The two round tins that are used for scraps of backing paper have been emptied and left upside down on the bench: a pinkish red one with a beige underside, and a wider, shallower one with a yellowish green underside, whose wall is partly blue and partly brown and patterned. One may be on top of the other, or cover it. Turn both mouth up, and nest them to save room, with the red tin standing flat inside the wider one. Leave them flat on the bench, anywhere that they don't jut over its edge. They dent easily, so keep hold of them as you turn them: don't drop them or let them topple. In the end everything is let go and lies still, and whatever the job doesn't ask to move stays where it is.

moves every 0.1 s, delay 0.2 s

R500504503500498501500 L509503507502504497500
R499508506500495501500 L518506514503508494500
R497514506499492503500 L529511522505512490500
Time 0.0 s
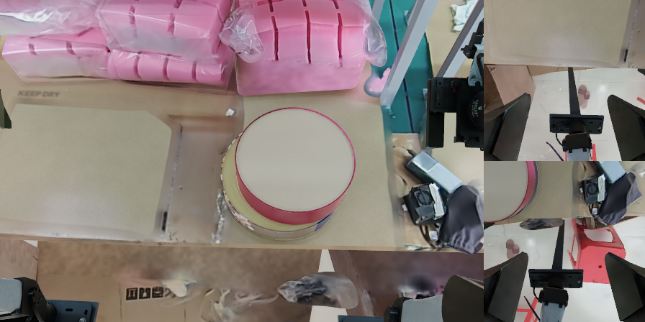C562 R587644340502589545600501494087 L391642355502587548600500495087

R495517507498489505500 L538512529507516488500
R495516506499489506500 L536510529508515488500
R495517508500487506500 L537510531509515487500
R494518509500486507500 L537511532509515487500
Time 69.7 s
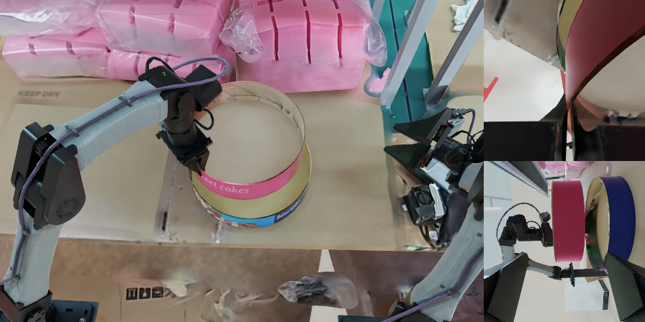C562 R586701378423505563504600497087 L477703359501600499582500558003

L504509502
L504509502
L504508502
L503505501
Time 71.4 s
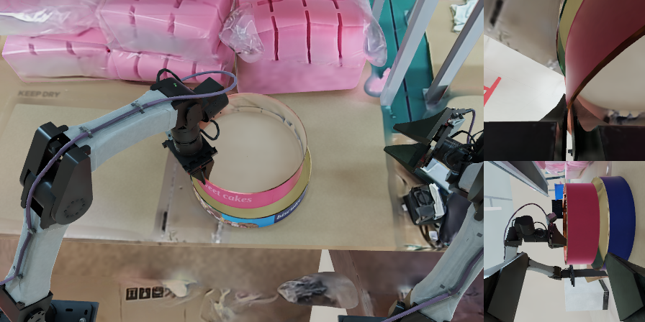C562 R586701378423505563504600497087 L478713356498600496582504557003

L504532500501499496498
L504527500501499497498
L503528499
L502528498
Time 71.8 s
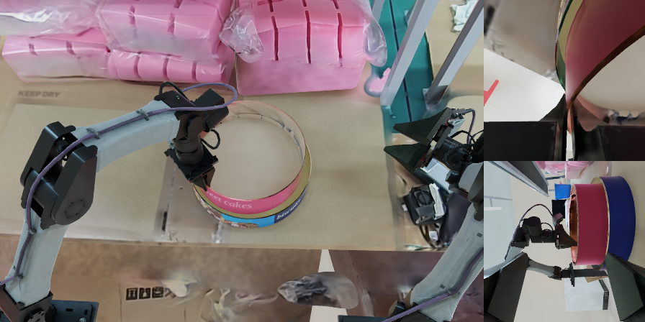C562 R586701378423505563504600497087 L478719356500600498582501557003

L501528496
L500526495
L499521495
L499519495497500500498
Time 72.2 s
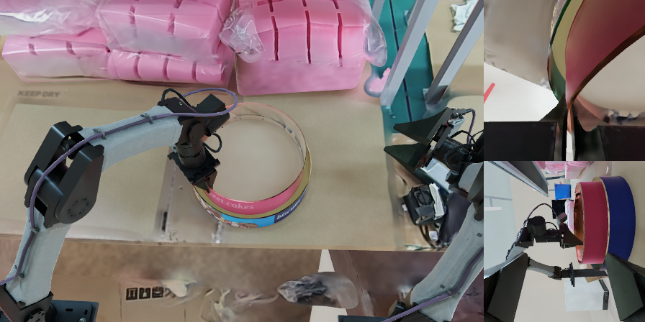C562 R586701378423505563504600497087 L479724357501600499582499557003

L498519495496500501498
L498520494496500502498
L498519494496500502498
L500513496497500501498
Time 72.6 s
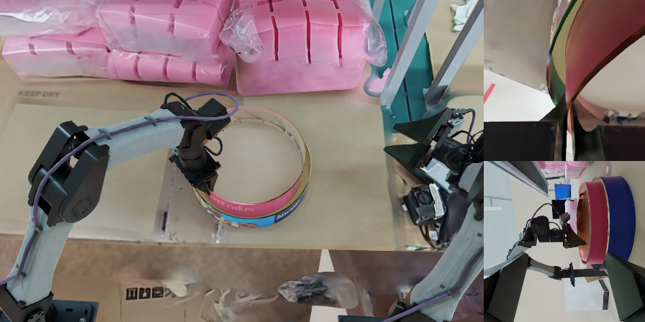C562 R586701378423505563504600497087 L479728357500600498582501557003

L501509497
L500508497
L499508496
L499508496
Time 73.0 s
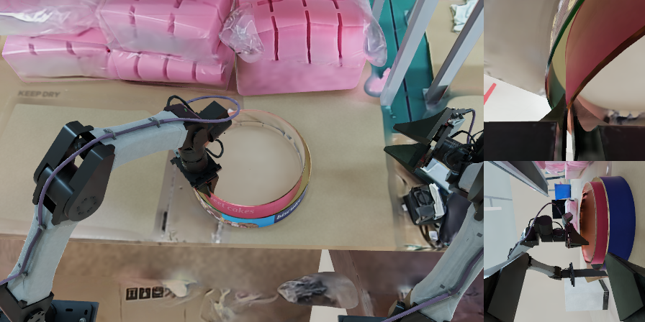C562 R586701378423505563504600497087 L479729357500600498582501557003

L499508496
L499507496
L498506495
L497505495497499501498
L497505495497499501498
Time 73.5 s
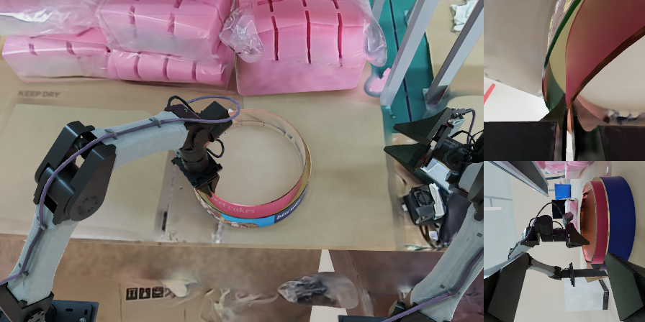C562 R586701378423505563504600497087 L480730358501600498582501557003

L497505494
L497505495
L497505495
L497505495
L498504495497500501516
L497504495497500501516
L497494495498500501513
L498479499
L498460501
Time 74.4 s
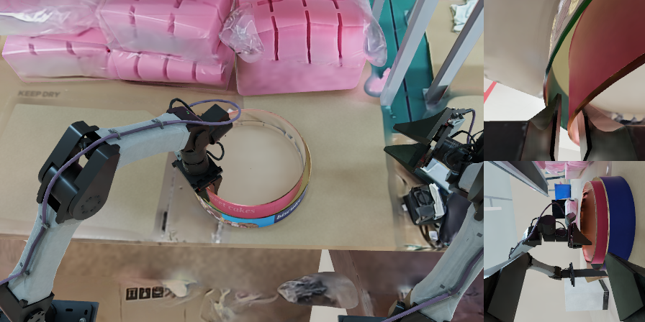C562 R586701378423505563504600497087 L480733356500600495582503558017

L498444500
L498431501
L497423501
L495421499
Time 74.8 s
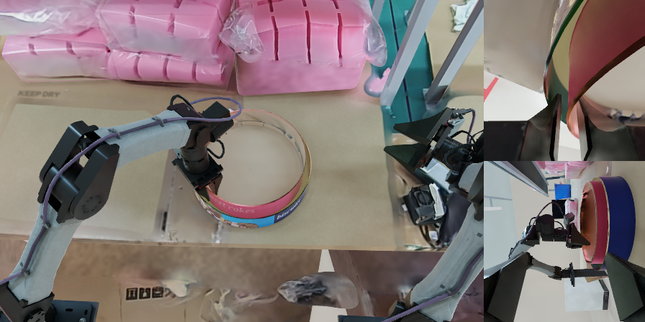C562 R586701378423505563504600497087 L480729356499600493582504558017

L493422497
L487430491
L483436487
L479448484
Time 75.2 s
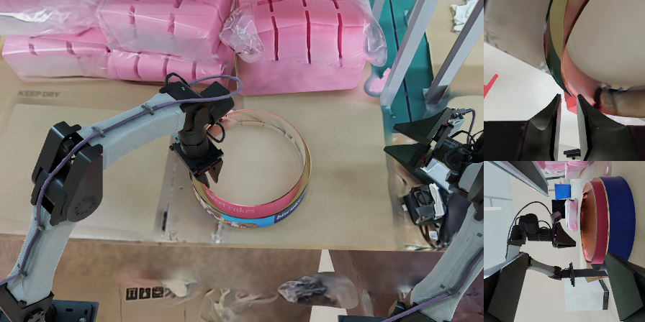C562 R586701378423505563504600497087 L481712358501600495582503558017

L479456486
L480465487
L481472486
L482476488
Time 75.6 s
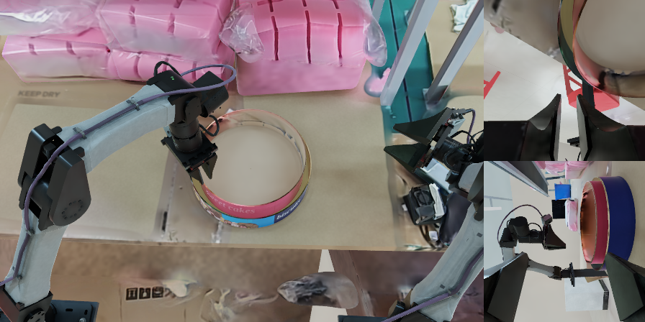C562 R586701378423505563504600497087 L478703354500600494582503558017

L484477489
L484476490
L485474491503501499500
L488475494504501499500
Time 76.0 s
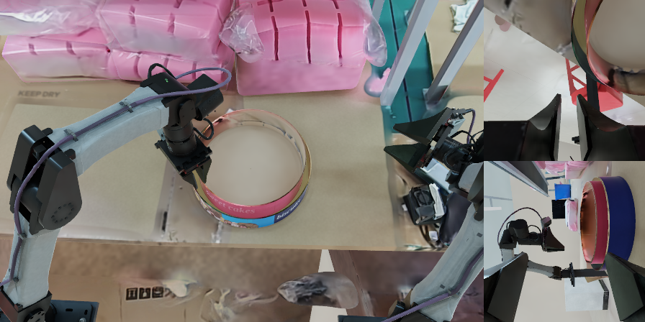C562 R586701378423505563504600497087 L475703351499600493582505558017

L490477496504501499500
L490479498504501499500
L491480498503501499500
L491480498503501499500
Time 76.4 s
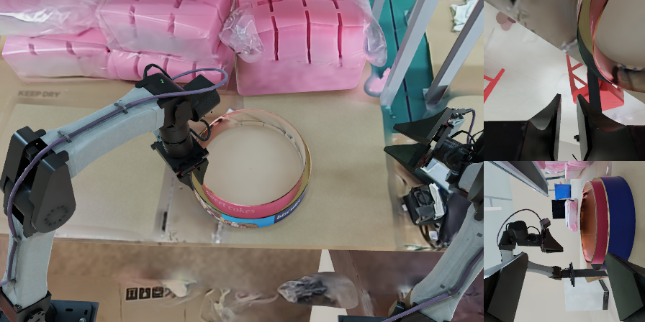C562 R586701378423505563504600497087 L474701350499600493582505558017

L492480499504501499500
L492485499
L493492499
L495500500
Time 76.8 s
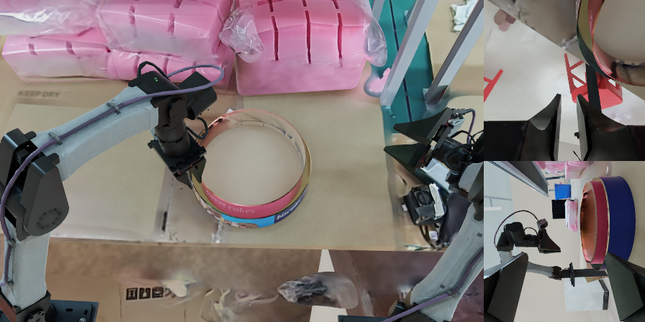C562 R586701378423505563504600497087 L474697350501600495582502558017

L497504500
L498504501
L499504501
L499504501
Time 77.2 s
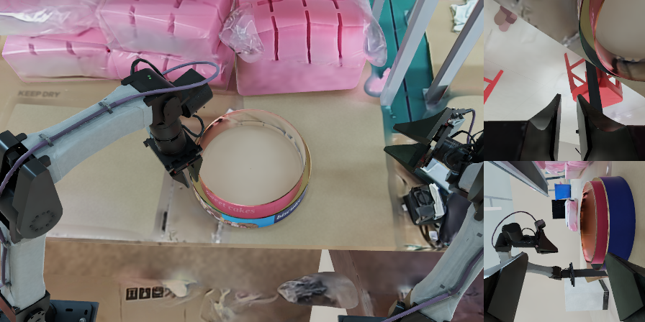C562 R586701378423505563504600497087 L473695349501600495582501557017

L499503501
L500503501
L501502501
L501502501
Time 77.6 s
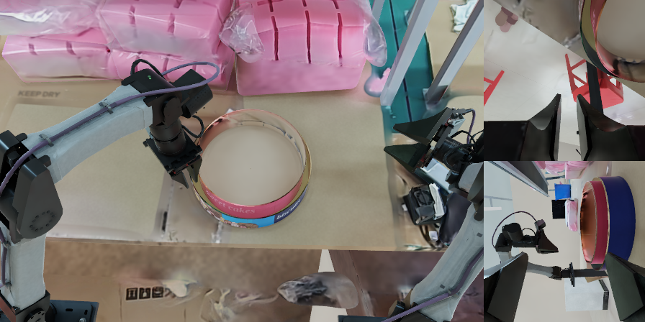C562 R586701378423505563504600497087 L472696349501600496582502557017

L501502501
L501502501
L501502501
L501502500
L501502500
L501502501
L501502501
L501502501
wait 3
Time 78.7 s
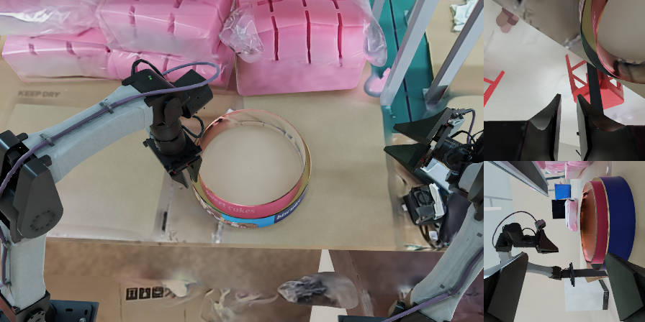C562 R586701378423505563504600497087 L472696349500600496582502557017

hold
hold
hold
hold
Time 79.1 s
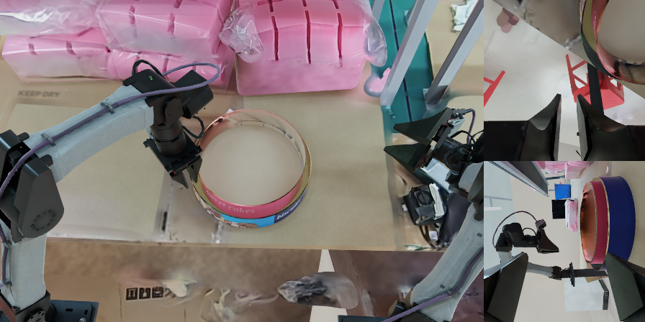C562 R586701378423505563504600497087 L472696349500600495582503557017

hold
hold
hold
hold
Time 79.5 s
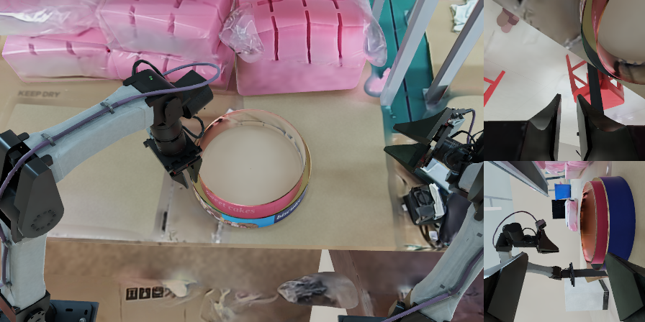C562 R586701378423505563504600497087 L472696349500600495582503557017

hold
hold
hold
hold
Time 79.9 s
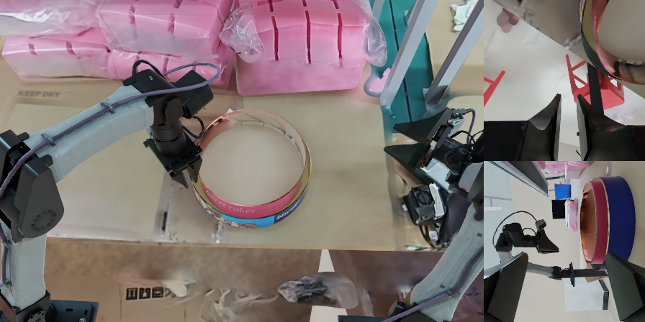C562 R586701378423505563504600497087 L472696349500600495582503557017

done
